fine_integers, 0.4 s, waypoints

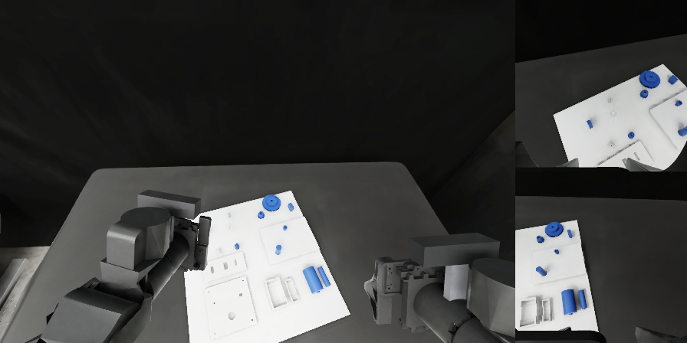R 338 -250 214, 73 0 -68, 1 -100 1, 73. L 455 116 180, 76 -18 -62, -24 -97 -1, 54. Camera 269 -7 642, 63 -4 -77, -6 -100 1
33761,-24984,21401,28784,203,12461,7265,45503,11637,17998,27265,-3407,13167,5430

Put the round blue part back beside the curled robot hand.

33764,-24984,21403,28780,193,12482,7237,41223,16261,19952,27705,-2013,13246,6127
